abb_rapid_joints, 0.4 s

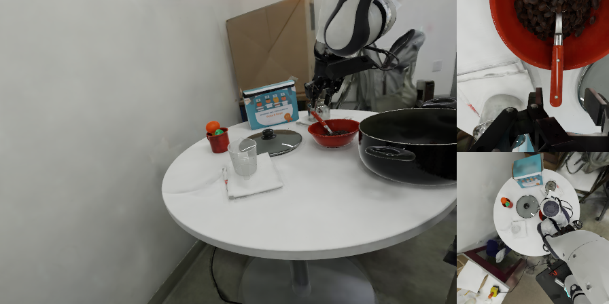R joints -25 38 3 -114 -20 172 19, 640 -232 124, 31 -13 -94, 39 92 0, 49. Camera 189 462 345, 78 -49 -39, -59 -78 -22
MoveAbsJ [-25.2,37.8,3.1,-114.3,-19.9,171.9,19.2], vmax, fine, tool0;
g_MoveTo 48.6;

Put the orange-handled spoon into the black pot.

MoveAbsJ [-25.4,44.8,3.3,-107.1,-19.5,171.7,17.4], vmax, fine, tool0;
g_MoveTo 47.6;
